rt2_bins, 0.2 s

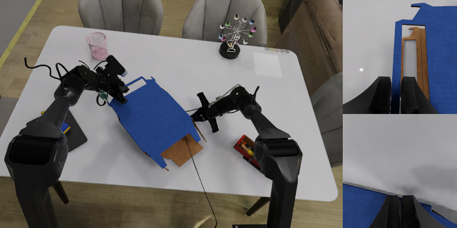R 468 -103 20, 3 61 -79, -82 -44 -37, 0. L 515 181 125, 48 -45 -75, -75 -65 -9, 9. Camera 6 47 814, 51 -6 -86, 3 -100 9

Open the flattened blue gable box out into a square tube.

0 128 128 128 128 128 128 255 137 116 130 128 128 128 248
